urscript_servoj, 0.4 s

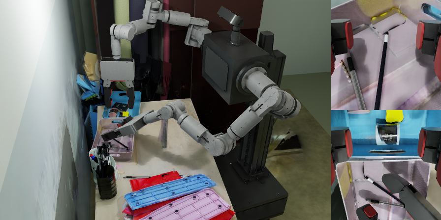R joints 14 85 0 -46 -81 -100 -26, 524 -284 126, 0 0 -100, -92 38 0, 106. L joints -123 -102 150 -79 -15 53 -9, 605 -147 57, 45 -66 -60, -85 -52 -6, 106. Camera 874 1408 1261, -29 -77 -56, -94 35 0
servoj([0.2472, 1.4854, 0.0002, -0.7954, -1.4149, -1.7522, -0.4605]) # right
rq_move(0) # right
servoj([-2.1519, -1.7882, 2.6106, -1.3730, -0.2533, 0.9247, -0.1549]) # left
rq_move(0) # left

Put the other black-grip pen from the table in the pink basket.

rq_move(1) # right
servoj([-2.1065, -1.8094, 2.6287, -1.4667, -0.1073, 0.9891, -0.2749]) # left
rq_move(1) # left
